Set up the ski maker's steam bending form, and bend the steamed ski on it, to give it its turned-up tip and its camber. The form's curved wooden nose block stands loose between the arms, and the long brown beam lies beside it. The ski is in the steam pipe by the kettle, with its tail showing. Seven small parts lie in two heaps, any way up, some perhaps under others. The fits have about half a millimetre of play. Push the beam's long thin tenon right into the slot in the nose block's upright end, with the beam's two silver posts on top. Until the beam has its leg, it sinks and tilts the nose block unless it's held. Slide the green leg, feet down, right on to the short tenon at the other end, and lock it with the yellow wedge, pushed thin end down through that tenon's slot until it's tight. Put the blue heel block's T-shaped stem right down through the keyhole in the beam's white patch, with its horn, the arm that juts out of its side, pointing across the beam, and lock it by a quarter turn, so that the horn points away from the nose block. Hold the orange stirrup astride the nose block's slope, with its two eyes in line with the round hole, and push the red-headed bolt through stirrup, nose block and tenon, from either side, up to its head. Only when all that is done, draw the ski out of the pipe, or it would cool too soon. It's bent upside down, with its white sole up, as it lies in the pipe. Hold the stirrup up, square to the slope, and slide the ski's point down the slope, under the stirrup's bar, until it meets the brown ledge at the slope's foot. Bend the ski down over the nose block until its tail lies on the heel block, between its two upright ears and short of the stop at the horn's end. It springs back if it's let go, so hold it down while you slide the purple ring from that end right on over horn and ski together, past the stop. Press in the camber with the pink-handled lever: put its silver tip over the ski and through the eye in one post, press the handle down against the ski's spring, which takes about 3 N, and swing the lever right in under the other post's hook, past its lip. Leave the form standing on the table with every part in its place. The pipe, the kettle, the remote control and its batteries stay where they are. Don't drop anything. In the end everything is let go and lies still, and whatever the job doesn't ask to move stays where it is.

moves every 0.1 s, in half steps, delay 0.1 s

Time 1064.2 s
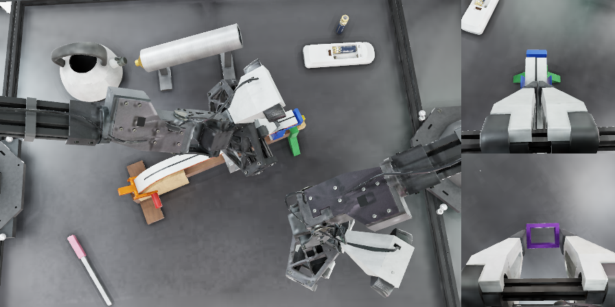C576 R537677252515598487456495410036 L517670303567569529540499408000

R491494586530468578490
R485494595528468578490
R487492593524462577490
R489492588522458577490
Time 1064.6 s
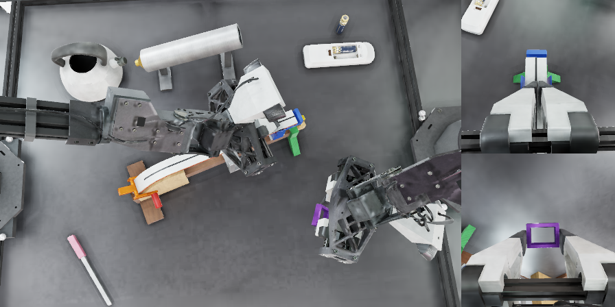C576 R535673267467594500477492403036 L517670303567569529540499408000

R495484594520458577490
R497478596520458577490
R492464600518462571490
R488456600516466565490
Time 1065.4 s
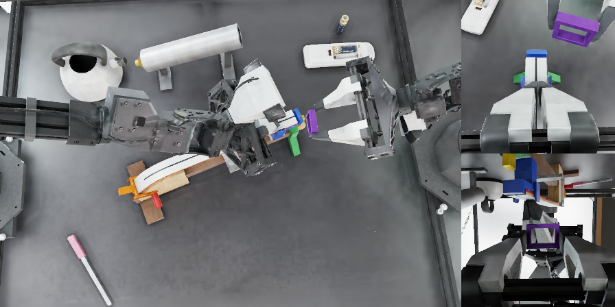C576 R533659301413547489515505401036 L517670303567569529540499408000

R529524558490468499490
R521562527490464497490
R510594501492460500490
R493580490494474500490
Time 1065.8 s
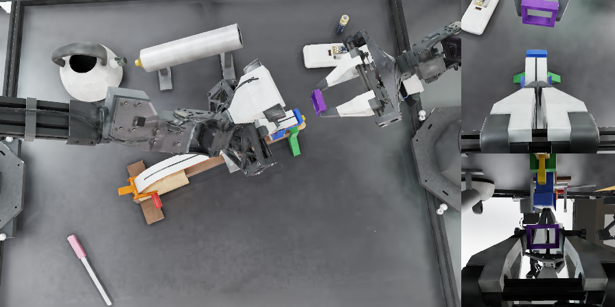C576 R536667310416546472533504406036 L517670303567569529540499408000

R480548495494494502490
R484524495
R493516490
R497514488496496498490
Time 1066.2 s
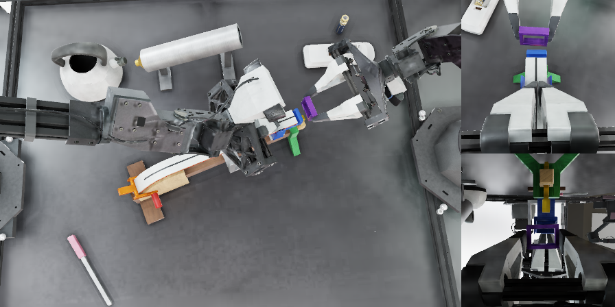C576 R534671312415544471534504406036 L517670303567569529540499408000

R499512486496494498490
R501512486496494498490
R501512484496494498490
R501510486
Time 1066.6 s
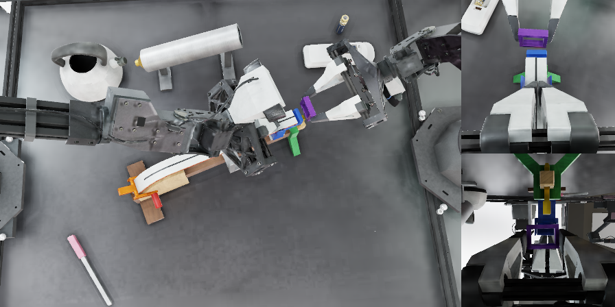C576 R533672311416545470535503406036 L517670303567569529540499408000

R501506490
R502504494
hold
hold
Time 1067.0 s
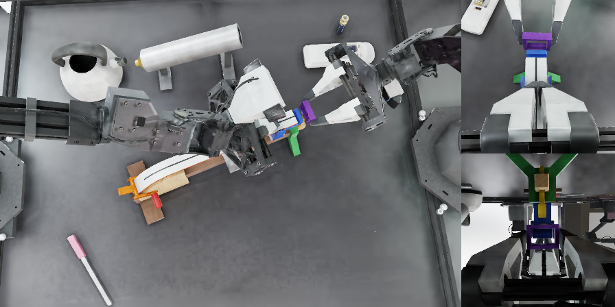C576 R533673310416545469536502407036 L517670303567569529540499408000

hold
R496502498502498492490
R492504496505498482490
R490500497505498488490
R492494502506498496490
R496492508
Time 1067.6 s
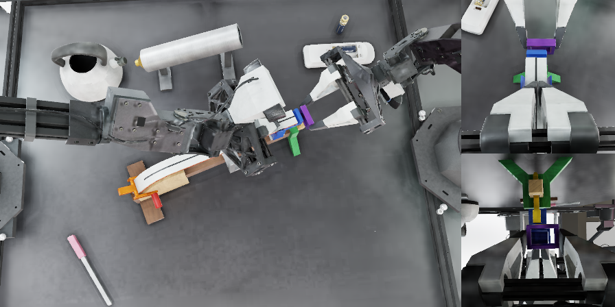C576 R533674308421551468538500407036 L517670303567569529540499408000

R496492508
R496492506
R496492508
R496494506
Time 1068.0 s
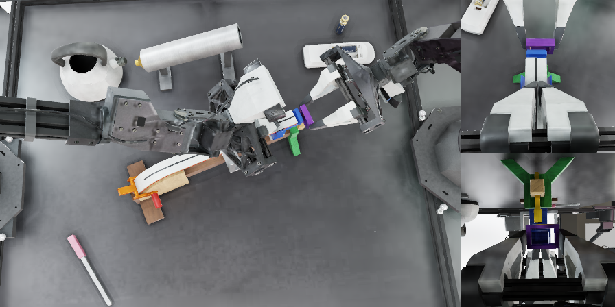C576 R533674309421552468538501407036 L517670303567569529540499408000

R498496504
hold
hold
hold
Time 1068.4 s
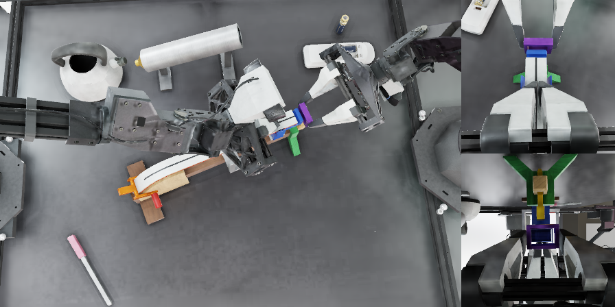C576 R532673309420551468538502407036 L517670303567569529540499408000

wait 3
R498500500498502504490
R498500500496502508490
R500502500496502506490
R504506498
R506508498
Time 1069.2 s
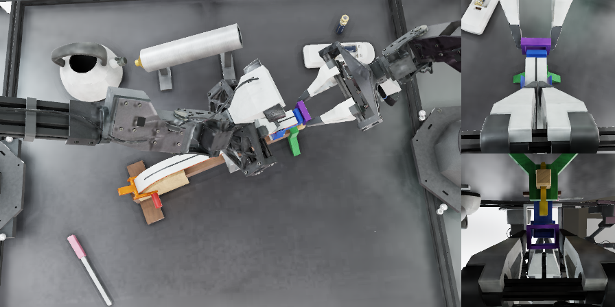C576 R531672310418548469537503407036 L517670303567569529540499408000

R506510496
R506510496
R504506498
R502504498
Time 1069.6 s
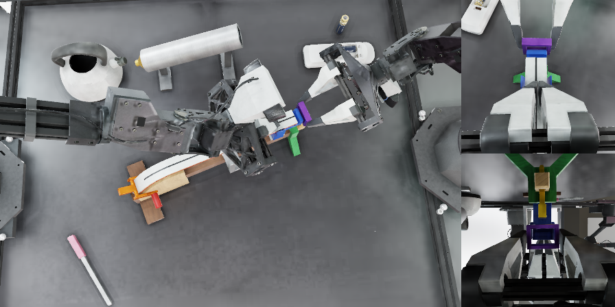C576 R532673310418548468537502407036 L517670303567569529540499408000

hold
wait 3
R498500500
R494500496
R492500496
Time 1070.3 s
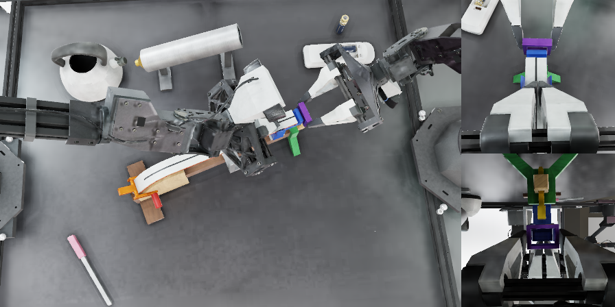C576 R532673310418548469536501407036 L517670303567569529540499408000

R490500493500498500490
R490500495
R490500497
R490496501
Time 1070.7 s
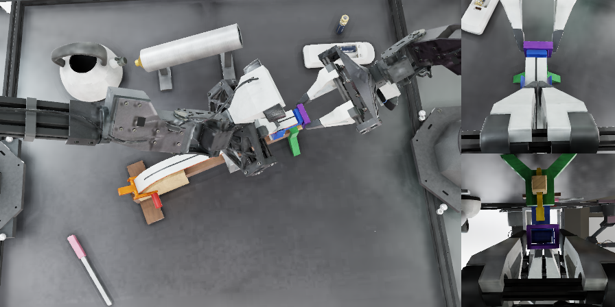C576 R531674309418548468536500407036 L517670303567569529540499408000

R490496499
R492496500
R492496500
R492496500
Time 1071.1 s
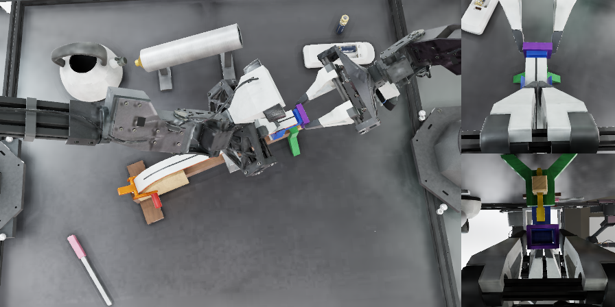C576 R531673309418548468536500407036 L517670303567569529540499408000

R494496500
R496496500
hold
hold
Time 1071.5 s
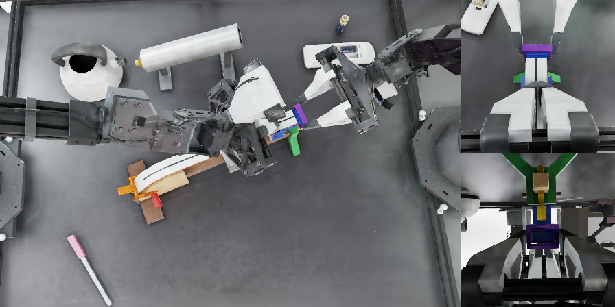C576 R530673309418548468537501407036 L517670303567569529540499408000

hold
R496498498
R490496495502498498490
R490496495502500496490
R492500498
R492498498
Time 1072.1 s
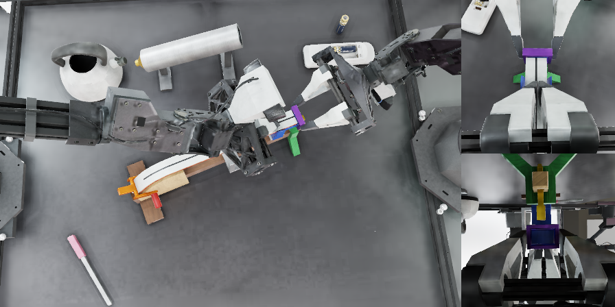C576 R529673308419550468537501407036 L517670303567569529540499408000

R490496497
R488496495
R488498493
R488500493
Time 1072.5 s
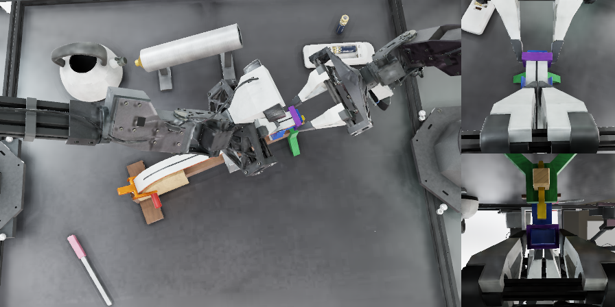C576 R527673308419550469537502407036 L517670303567569529540499408000

R486500493
R484500493
R486500493
R488500495
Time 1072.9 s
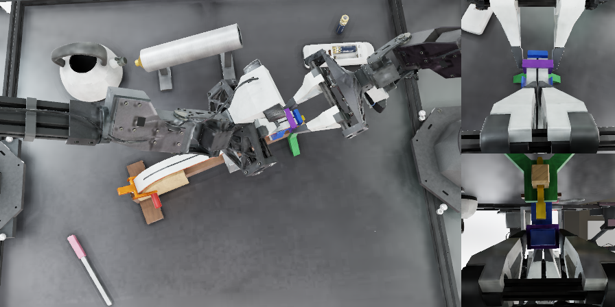C576 R525673306419550469537501407036 L517670303567569529540499408000

R488502499
R492502500
hold
hold
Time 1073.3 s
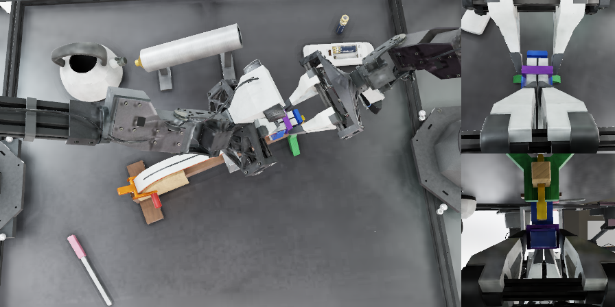C576 R523673306419550468537501407036 L517670303567569529540499408000

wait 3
R500498500 L502490498500500498500
R502500500 L504480498
L502462498500502494500
L502444496500502492500
L487430487498500494500
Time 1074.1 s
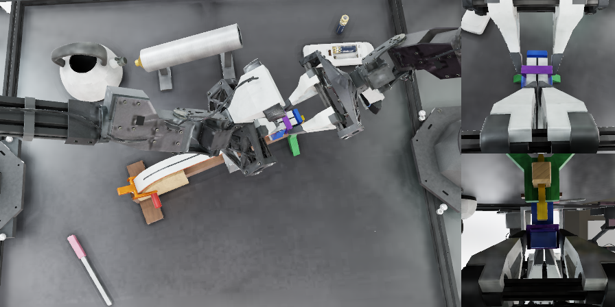C576 R523673306419550468537501407036 L517667303567569528540499408000

L469428478498500500500
R502502500500500500520 L440440459480486503514
R502502500500500500520 L419456441464474502510
R502500500500500500517 L400474426452462503516
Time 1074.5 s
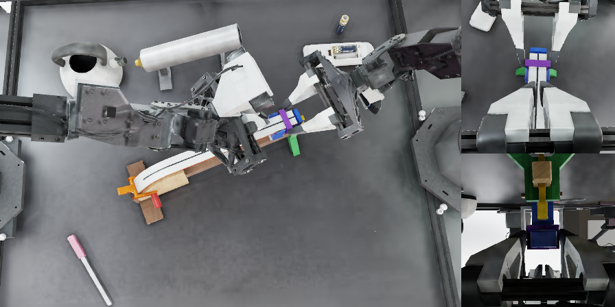C576 R523673306419550468537501407052 L508658299564572527548490413010

L388484422446454505510
L384492421444452507517
L380498423445452509512
R517484513500504500500 L380506427447450513517
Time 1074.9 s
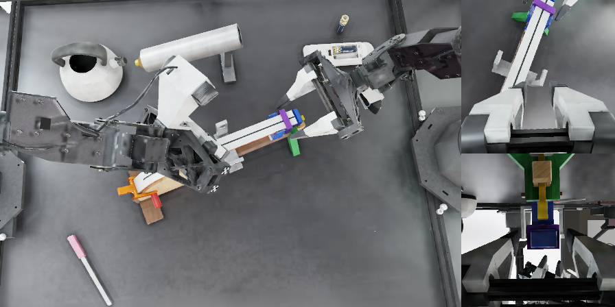C576 R523673306419550468537501407055 L489656286554582518572466440030

R533464528502506502500 L380512429449450515512
R540454532504506504500 L379524435453452517509
R541460524 L379532441455452518500
R540472508500498498500 L379546445457452520500
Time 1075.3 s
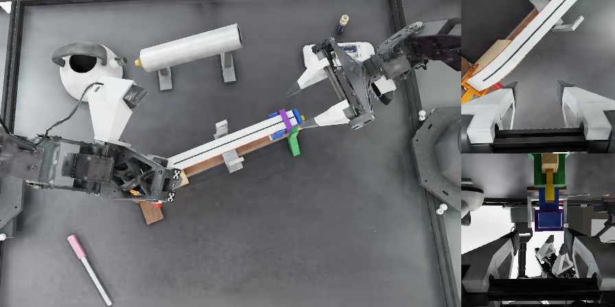C576 R529667311418549471535503406055 L468658275543590507589459479044

R538480496496494496500 L379554449459454522500
R524490493498494496500 L379562451463454526500
R512496497 L377564451464454528500
R504500498 L374568453468454532500
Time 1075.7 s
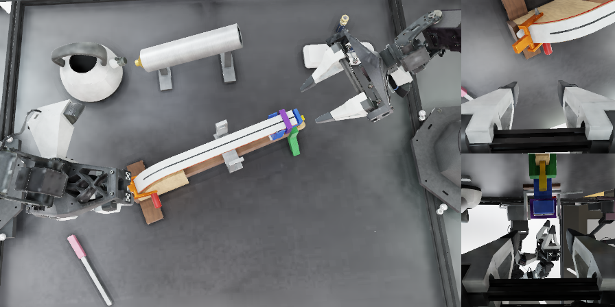C576 R533664310420550468538501407055 L449667268531595494594470517044

L372568457472454535500
L388560464476458533500
L406550469480462529500
L433536478487472523500
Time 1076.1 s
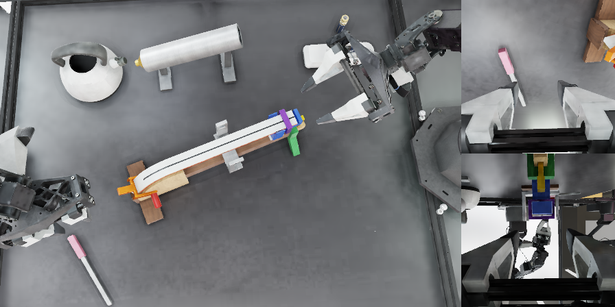C576 R533664310420550468538501408055 L431676262519597485588490547044

L455526481491482518500
L473516488495492512500
L482514495498496508500
L486512497500498508500
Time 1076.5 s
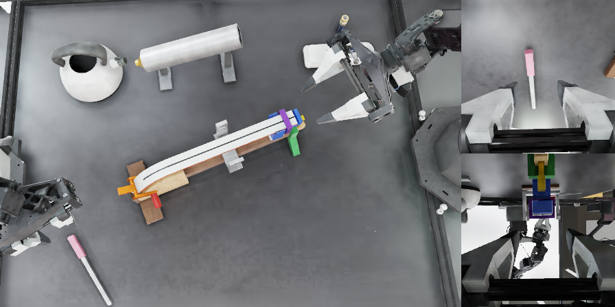C576 R533664310420550468538501407055 L427678260516597482584496554044

L488512497500500508500
L490510499502500508500
L490510499502500506500
L492508500
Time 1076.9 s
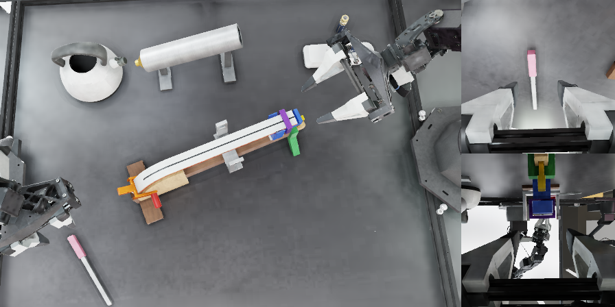C576 R533664310420550468538501407055 L426678260514597482584498554044

L496506498
L496504500
hold
hold
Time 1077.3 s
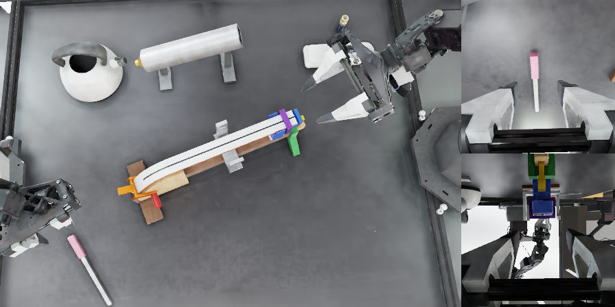C576 R533664310420550468538501407055 L425679260513598482584499554044

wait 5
L505536480519500515494
L506572462540498530494
L514578461533504522500
L521568477516506505500
L525542491
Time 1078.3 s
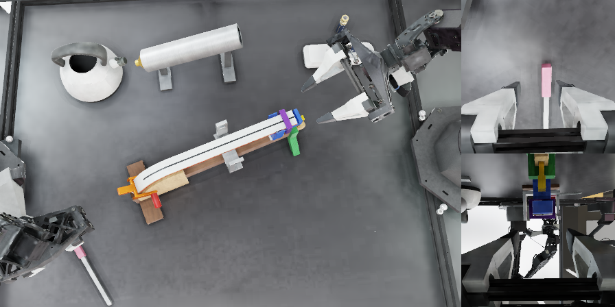C576 R533664310420550468538501407055 L426692255498600500584502555039

L520524493498498494500
L516508495498498494500
L512500497
L508498496
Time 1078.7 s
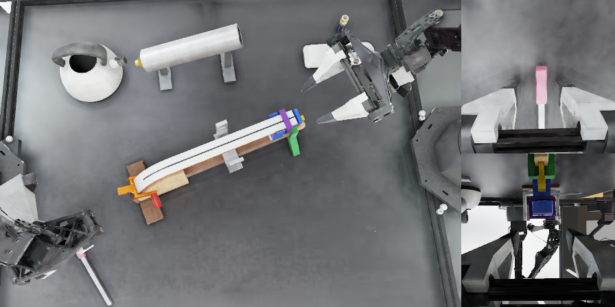C576 R533664310420550468538501407055 L427695254500600500583500556039

L508500498
L508500496
L508498496
L508498496
L508500496
L508500496
L508500496
L508500496
L508498496
L508500498
L508500498498500498461
L508500496498500498461
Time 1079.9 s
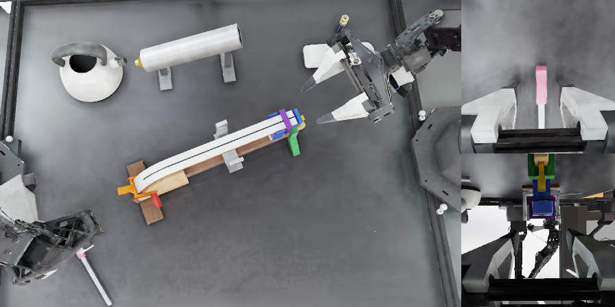C576 R533664310420550468538501407055 L427695254500600500583500556024

L506494498498500498476
L506494498498500498489
L506494498498500498489
L506494498498500498489
